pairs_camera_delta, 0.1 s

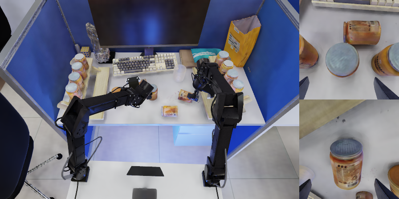R 242 -43 1034, -14 38 91, -38 83 -41, 87. L -79 -28 1002, -13 -18 98, 98 -18 10, 87. Camera 925, 1 -56 -83

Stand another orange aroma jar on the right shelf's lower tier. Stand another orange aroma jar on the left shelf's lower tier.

R: position x=+2 y=+7 z=+2 rotation rx=-1.2 ry=+1.0 rz=-0.2 grip=+1 | L: position x=-3 y=+2 z=+2 rotation rx=-0.1 ry=-1.3 rz=+0.4 grip=+1
